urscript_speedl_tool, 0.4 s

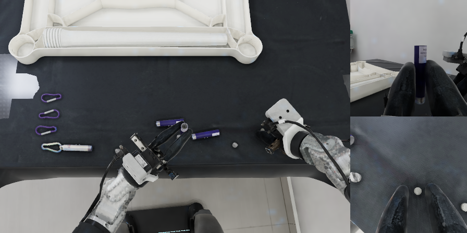R 221 701 161, -38 81 44, 75 0 66, 18. L 27 586 131, 70 -36 62, 66 -1 -75, 11. Camera 719, 3 96 26, 100 -3 0

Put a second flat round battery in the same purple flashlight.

speedl(in_tool([-0.004, 0.002, 0.003, 0.00, 0.00, 0.00]), a=5) # right
rq_move(193) # right
speedl(in_tool([0.000, 0.000, 0.000, 0.00, 0.00, 0.00]), a=5) # left
rq_move(255) # left
